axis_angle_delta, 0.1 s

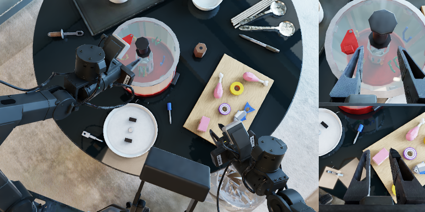R 348 -105 197, 49 59 -63, 74 -67 -5, 24. L 454 178 222, 77 -27 -57, -33 -94 0, 43. Camera 239 19 960, 15 6 -99, 34 -94 0

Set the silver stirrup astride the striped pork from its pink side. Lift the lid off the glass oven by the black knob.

right position: 0.3 3.0 -0.8; rotation: 0.14 -0.20 0.97 3.8; gripper: 2.3
left position: 0.0 -0.3 -0.1; rotation: -0.58 -0.75 -0.32 0.7; gripper: 4.3
